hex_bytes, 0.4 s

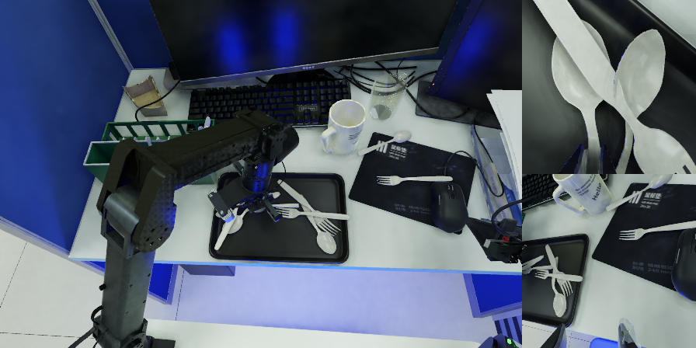R 295 520 190, -40 59 70, 87 48 10, 30. L -85 699 314, -21 97 -14, -55 0 84, 10. Camera 723, -8 87 49, 100 9 0

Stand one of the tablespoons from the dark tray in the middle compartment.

800800800800800800A8E8367F27057915137EDFFF
